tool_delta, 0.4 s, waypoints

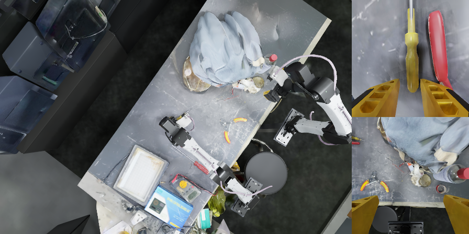R 431 1058 214, -38 90 23, 55 2 83, 94. L -15 1338 49, -12 93 35, 59 35 -73, 30. Camera 1356, 0 100 6, 100 0 0

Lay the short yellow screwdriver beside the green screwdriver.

R500500500500500500500 L502507505498501498470
